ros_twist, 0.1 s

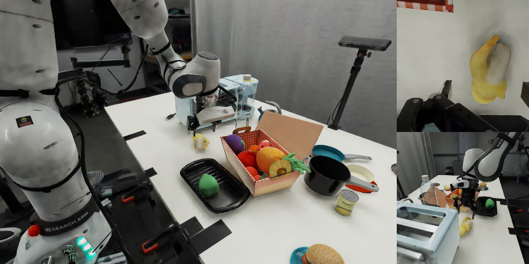R 505 169 76, 8 25 -97, -97 22 -2, 88. Camera 97 -456 503, 45 74 -49, 84 -54 -4

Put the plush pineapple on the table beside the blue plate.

twist: {linear: {x: 0.036, y: -0.141, z: 0.167}, angular: {x: -0.20, y: -0.18, z: 0.19}}
gripper: {position: 0.088}
